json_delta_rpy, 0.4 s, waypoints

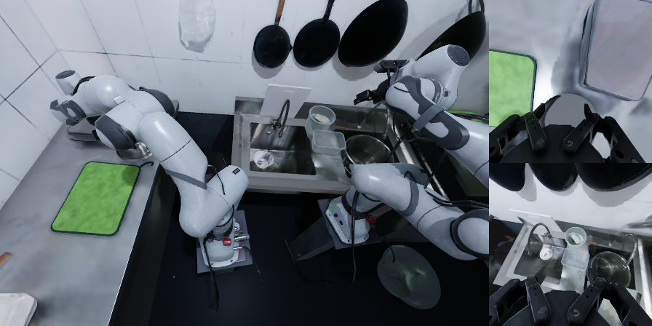R 348 -366 725, 50 -1 -87, -1 -100 1, 88. L 537 819 414, 0 0 -100, 100 -6 0, 88. Camera -259 311 1274, 53 -16 -83, -17 -98 8

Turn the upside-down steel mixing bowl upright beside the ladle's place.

{"left": {"position": {"x": -1.7, "y": -9.9, "z": -60.0}, "rotation": {"roll": 0.4, "pitch": -0.4, "yaw": -0.2}}}
